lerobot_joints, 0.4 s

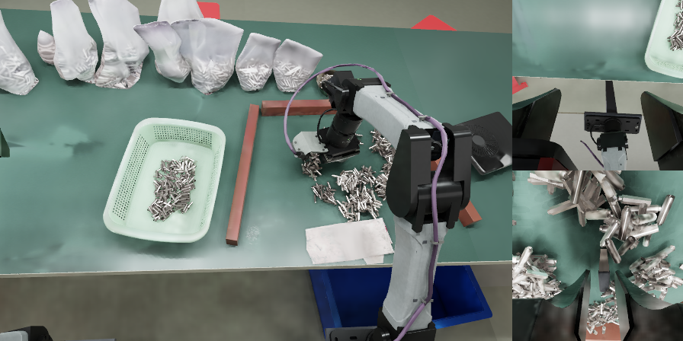R joints 6 132 104 -63 0 -101, 448 -302 20, -1 0 -100, 96 29 -1, 26. L joints 11 85 111 -88 4 10, 271 356 317, 46 2 -89, 1 -100 -1, 87. Camera 2 3 736, 48 -10 -87, -5 -99 9
{"right_j1.pos": 5.7, "right_j2.pos": 131.9, "right_j3.pos": 104.4, "right_j4.pos": -62.9, "right_j5.pos": 0.1, "right_j6.pos": -101.4, "right_grip.pos": 30, "left_j1.pos": 11.4, "left_j2.pos": 85.3, "left_j3.pos": 110.7, "left_j4.pos": -88.1, "left_j5.pos": 4.4, "left_j6.pos": 9.6, "left_grip.pos": 100}

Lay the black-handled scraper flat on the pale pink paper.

{"right_j1.pos": 5.4, "right_j2.pos": 133.0, "right_j3.pos": 104.5, "right_j4.pos": -62.0, "right_j5.pos": 0.1, "right_j6.pos": -101.7, "right_grip.pos": 29, "left_j1.pos": 11.4, "left_j2.pos": 85.3, "left_j3.pos": 110.7, "left_j4.pos": -88.1, "left_j5.pos": 4.4, "left_j6.pos": 9.6, "left_grip.pos": 100}
